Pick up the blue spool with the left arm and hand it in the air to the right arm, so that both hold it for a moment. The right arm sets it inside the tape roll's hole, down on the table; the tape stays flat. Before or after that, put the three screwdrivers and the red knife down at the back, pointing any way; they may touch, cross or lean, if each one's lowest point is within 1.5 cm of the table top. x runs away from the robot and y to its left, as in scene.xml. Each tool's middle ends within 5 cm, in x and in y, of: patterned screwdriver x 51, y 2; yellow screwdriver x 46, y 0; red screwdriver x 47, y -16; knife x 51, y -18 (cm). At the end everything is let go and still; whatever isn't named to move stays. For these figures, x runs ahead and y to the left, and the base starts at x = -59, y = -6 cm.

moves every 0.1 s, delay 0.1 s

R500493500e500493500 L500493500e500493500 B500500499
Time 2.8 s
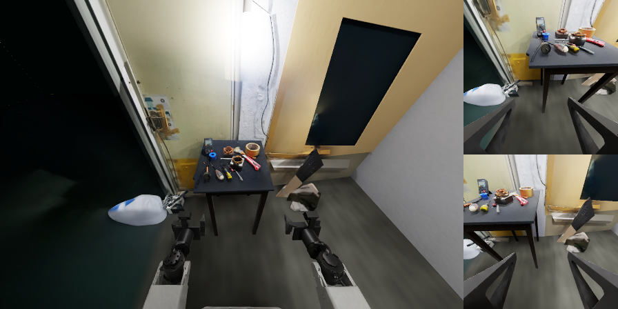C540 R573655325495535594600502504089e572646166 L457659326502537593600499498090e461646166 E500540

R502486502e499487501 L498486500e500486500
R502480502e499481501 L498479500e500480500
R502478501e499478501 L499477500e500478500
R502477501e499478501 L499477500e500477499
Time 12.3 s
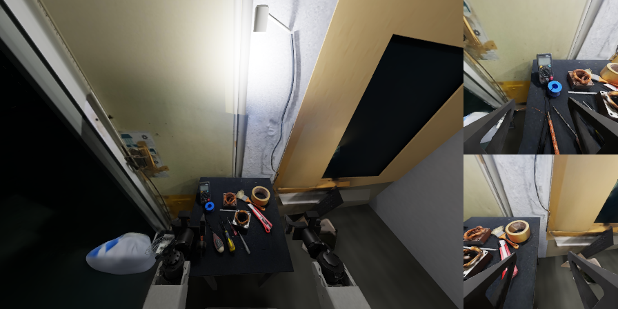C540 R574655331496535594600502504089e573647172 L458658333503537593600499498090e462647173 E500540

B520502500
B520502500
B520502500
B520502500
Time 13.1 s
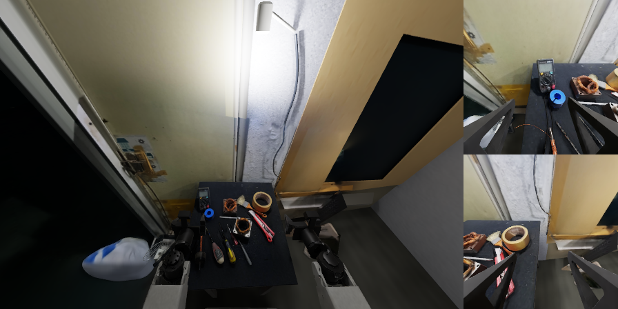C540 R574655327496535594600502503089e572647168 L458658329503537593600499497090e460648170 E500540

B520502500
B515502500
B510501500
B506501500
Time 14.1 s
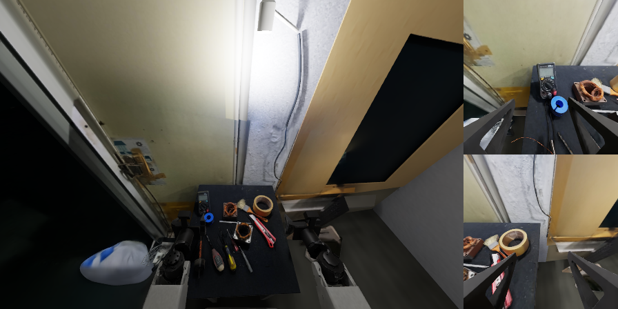C541 R566654322493536593600504506089e569646164 L451657322502537593600499498090e453646164 E500540

R483494502497486508500 L504498503497510507500
R478491504496482511500 L507497505496516511500
R472489505495477514494 L508496507494522516494
R469488506494473516494 L508495509493526519494
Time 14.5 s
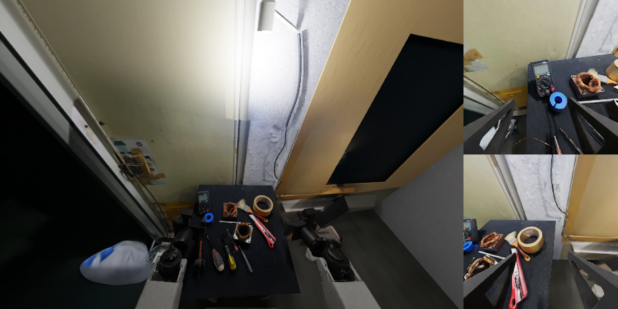C541 R556651322464538585593522530087e577647169 L453657323513543589598510481087e441646167 E500540

R469489507493472517500 L512495510492530521500e405488543
R471489508493472516500 L514495512490534524500e395480557
R468488508494472516493e546500550 L514497513489538527500e387471571
R466489507493472516493e545497553 L514498514488542530500e381461585
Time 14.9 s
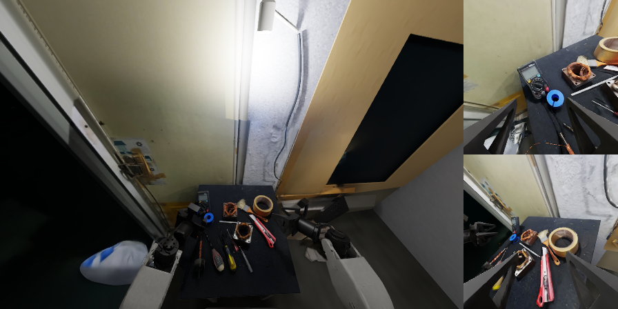C541 R542647323425530559566547559080e591649185 L458656325527552581587522456083e420643177 E500540

R467491505493471516500 L512500513486545534500e379449599
R469492507493472516500 L510501513485549537500e380439612
R470493507493473516494 L506502513484552540494e385429622
R470494506493473517494e524489564 L501503513483555544494e394422630
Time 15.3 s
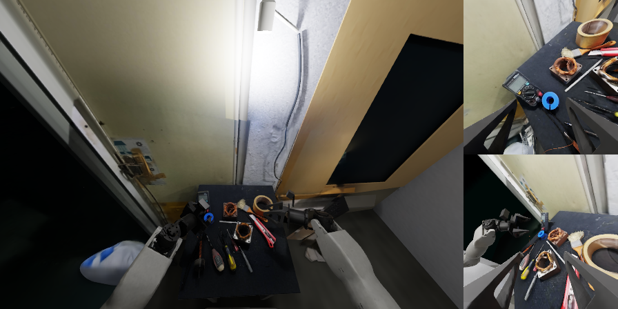C541 R529645323404514523526565571073e603648205 L465656328540562567566531432081e402638192 E500540

R475495505495478514500e520488554 L494505512483557546500e407419634
R481497506496483510500e515489546 L488507511482559549500e422418636
R488497508498492504500 L483509510481561552500e436419637
R490496506 L478510509481561553500e448423632
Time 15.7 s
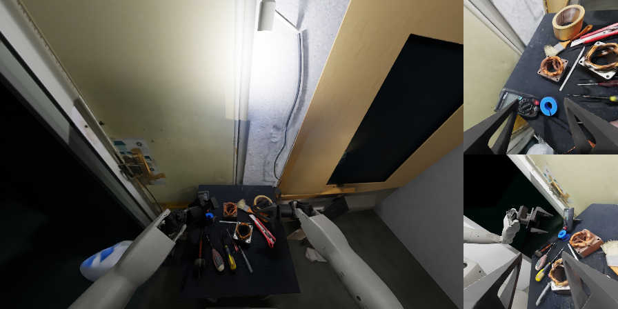C541 R519645324400501499500572569069e607646219 L472657329546572551539536415077e390632210 E500540

R494497501 L471510509482557552500e457427622
R494499499e508495504 L466510509482558553494e467431619
R496499499e512493505 L461509509484552551494e473436608
R498500499 L458510509483556554500e483438610
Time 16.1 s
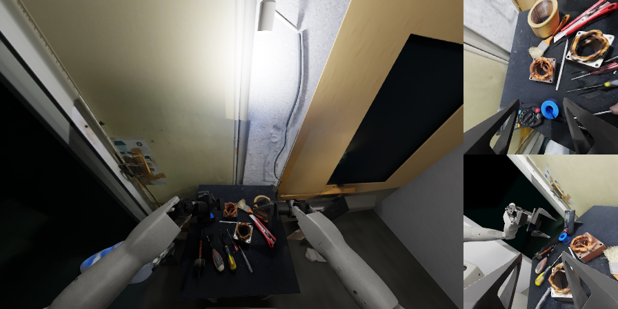C540 R521647328400499500500573569069e611648226 L481661335546582535508535407070e389629232 E500540

R503497503 L456511510483559556500e491441610
R501497502 L455511510483561558500e499442610
Re510493504 L454512511484558556500e502445602
Re512492505 L453512512485554553500e505448595
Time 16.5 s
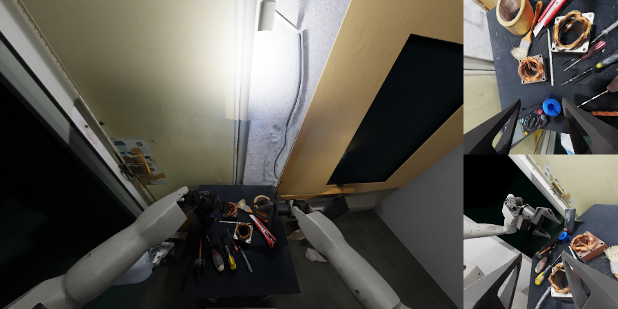C540 R521647329400499501500572569069e613646227 L482664334537591518476528407070e388623245 E500540

L452513513488546548500e504451582
R502498501 L453514514490538542500e502455570
R499499500 L457511515493531536500e501459559
R498499499e511493505 L461508515495523529500e500464547
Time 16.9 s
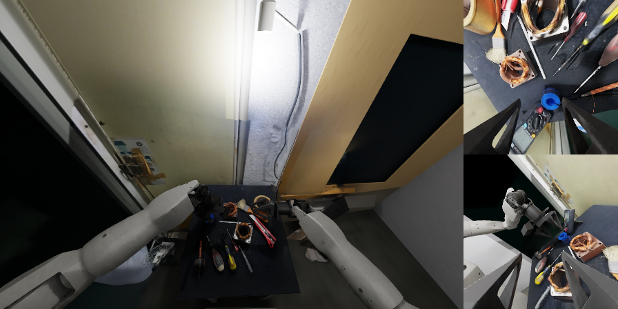C540 R522647329400500501501572570069e616645227 L478668334519598504448514416070e388617257 E500540

R498499499e510493505 L468503515497517522500e499471536
R502499500 L476499513498511515500e499478525
R503498502 L485495512500505508500e499486514
L493494508
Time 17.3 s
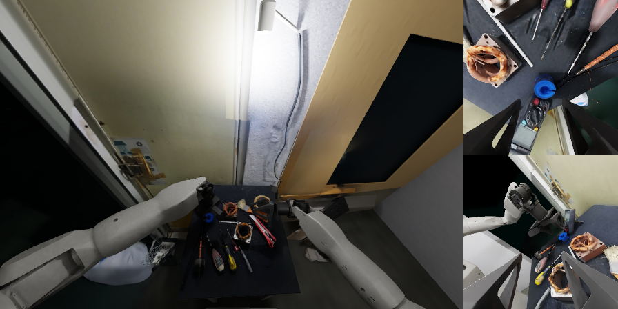C540 R522646330400500501501572570069e617644228 L471670337500600500435500424070e388611266 E500540

R498500499 L497497502
L498499499
hold
hold
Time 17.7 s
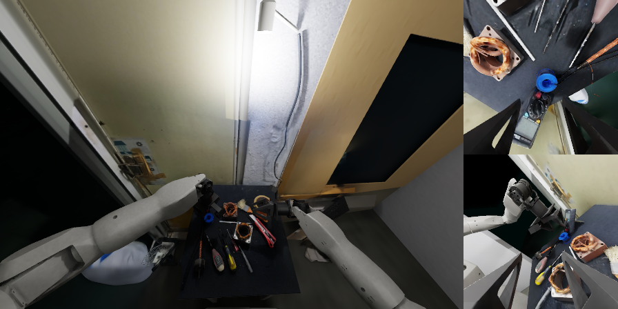C540 R522647329400500501501572570069e617644228 L470669338500600501435501424070e388610266 E500540

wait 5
L499506496
L499512492
L499526489
L500535490
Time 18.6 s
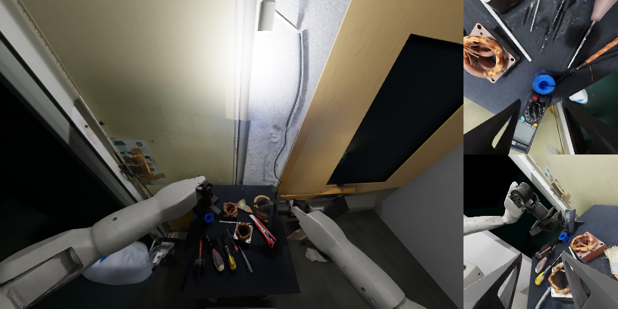C540 R522647329400500501501572570069e617644228 L469673336499600501435500424070e388611265 E500540

L500533494e502504497
L500526497e503503500
L502514502
L503507506
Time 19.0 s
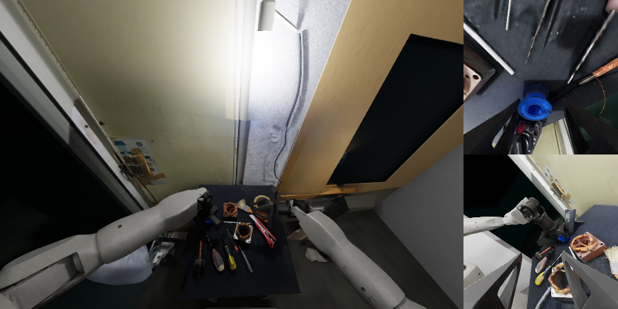C540 R522647329400500501501572570069e617644228 L468686333498600499435498424070e388612263 E500540

L503505503
L503504501
L503502501500500499460
L503500501500500499460
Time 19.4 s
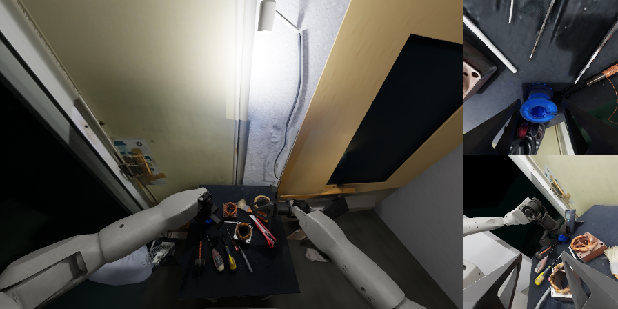C540 R522647329400500501501572570069e617644228 L468687334498600500435499424056e388613263 E500540

L503499501500500499460
L503499500500500500460
L502499501500500500460
L502498501501500499460
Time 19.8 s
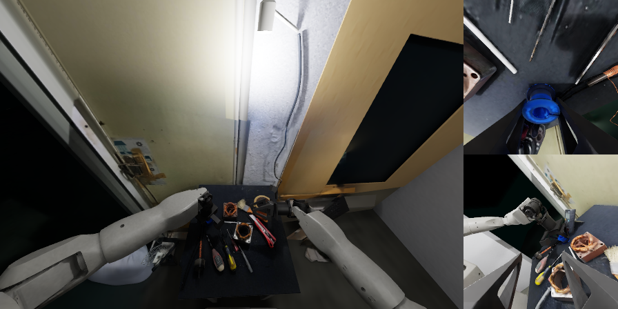C540 R522647329400500501501572570069e617644228 L468687334499600500435499424049e389613263 E500540

L501491500
L500483500
L501468500500500498490
L498456502500499495490
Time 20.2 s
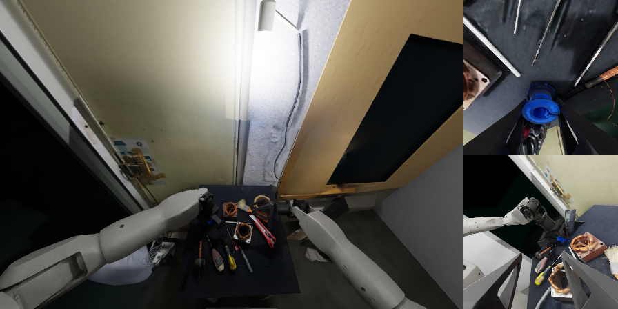C540 R522647329400500501501572570069e617644228 L470683332501600499434500425049e387612262 E500540

L500450504502500483490
L502453502502501473490
L504463496502501470490
L507472491500501471490
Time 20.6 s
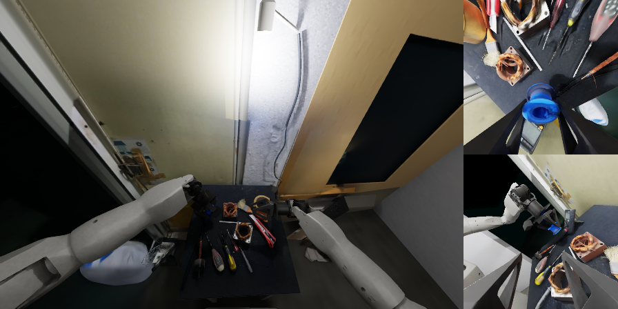C541 R517644324400500500500572570069e614641225 L468660331534594503439525425049e376604250 E500540

L518478487500502469490
L525479489500502468490
L531484488500501469490
L535488488500501469490
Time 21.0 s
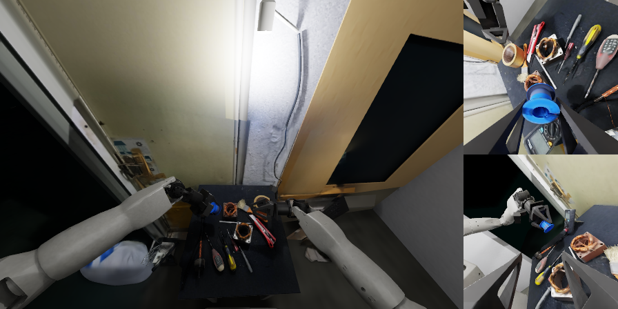C541 R517644324400500500500572570069e614641225 L479651327572569503454550427049e372604242 E500540

L540491488500502468490
L544491487500502467490
L544492490500501469490
L542494492500501471490e533541491
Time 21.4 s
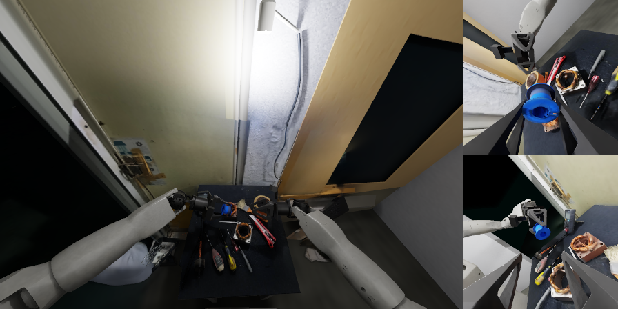C541 R517644324400500500500572570069e614641225 L495647323595532502479567429049e377613237 E500540

L534496495500501477490e532537493
L529497497500501481490
L519500497500501488490
L512497500500500492490
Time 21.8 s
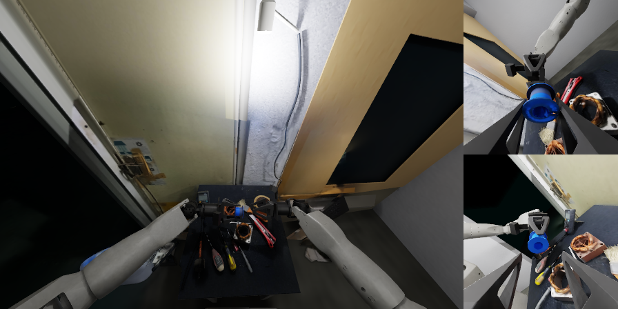C541 R517644324400500500500572570069e614641225 L507647321600506499495570429049e386624235 E500540

L505496502500500496490
L503497502501500497490
L501497501
L502496501
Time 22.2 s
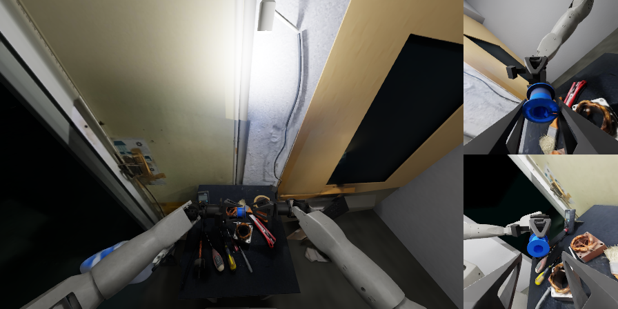C541 R517644324400500500500572570069e614641225 L508646321600502500498571429049e389626235 E500540

L501497501
L500497501
L500497500
L500497500
L500497500
L500498500
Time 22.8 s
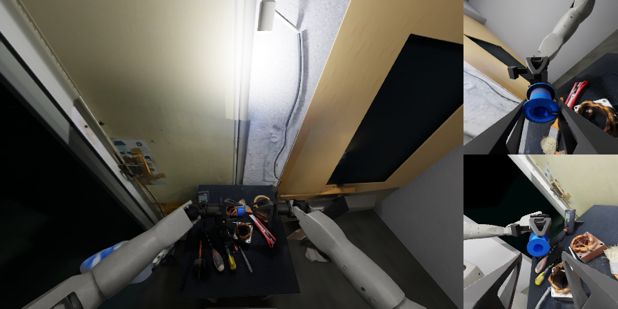C541 R517644324400500500500572570069e614641225 L508646322600502500499571430049e389627235 E500540

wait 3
R494498497
R488498493
R483498492
R480498493e496501502
R483499495e499499504
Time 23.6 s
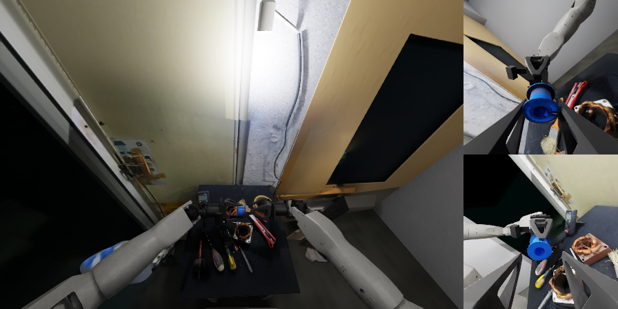C541 R512644323400501500501572569069e613642225 L508646322600502500499571430049e389627235 E500540

R489498498
R496495503
R497496503
R498498501501500500460
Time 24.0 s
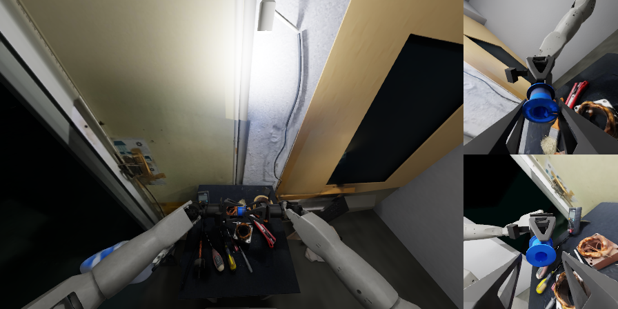C541 R509645322400501499500572569069e612642225 L508646322600502500499571430049e389627235 E500540

R499498500500500500460e503497503
R500498501500500500460e504497503
R500499501500500500460
R500499501500500500460
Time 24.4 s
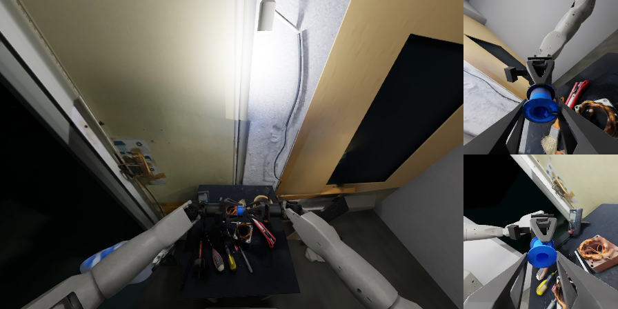C541 R508644322400500499500572570049e613642226 L507646322600502500499571430049e389626235 E500540

R500499500500500500460
hold
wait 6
L500499500500500500518
L500499500500500500518
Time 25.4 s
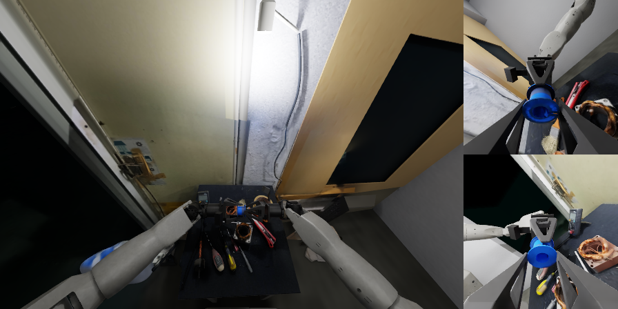C541 R508644322400500499500572570049e613642226 L507646322600502500499571430049e389626235 E500540

L500499500500500500517
R500498500
R501498500
R500498500
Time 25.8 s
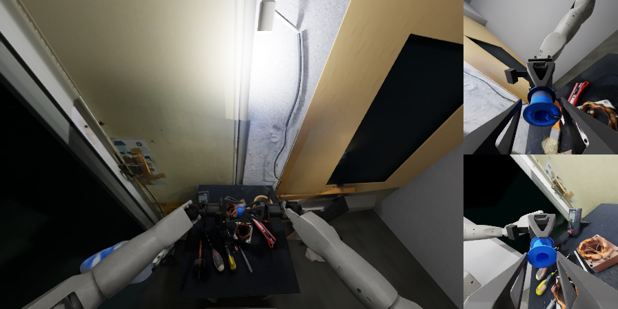C541 R508644322400501499500572570049e613642226 L508645322600501500499571430066e388626235 E500540

hold
L492499500
L484499500
R508498500 L473501499500501508500
R516499500 L464503499501501516500
R522501502505496491490e528480513 L462503494503502525500
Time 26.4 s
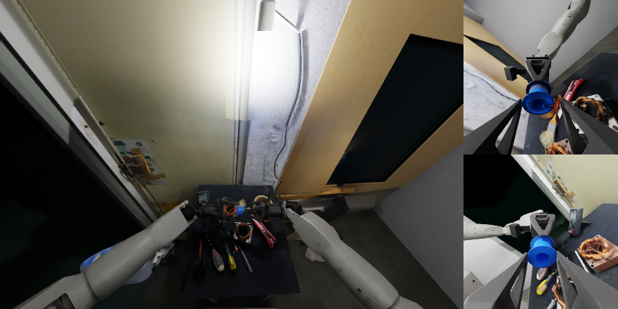C541 R510644321400500498499572570049e616640228 L500647320599510499492570429066e383621234 E500540

R524501505509492484490e536470527 L464502490504503531500
R529500512514488477490 L473505478505504533492e472467495
R532493519516487476490 L481506471505504532492e479473494
R529496521517485473490e529456549 L488512461503504532495
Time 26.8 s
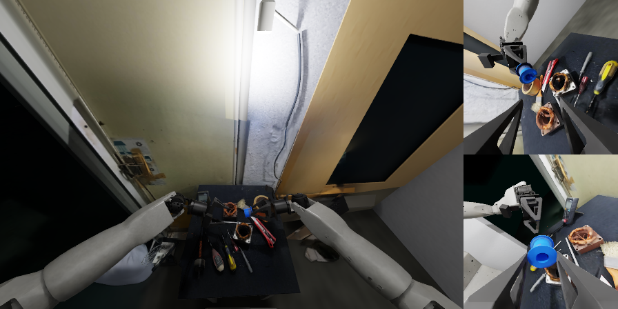C541 R519646324404525487505560580049e626631237 L488649315585553498458564435057e372609234 E500540

R527501521517484471490e525454550 L492513456502504532500
R527502527518483469490e518452555 L491509459504504532500
R529504532520482466490e514449559 L492507461505504531500
R531504539522480463490e509446563 L492509463505504531492
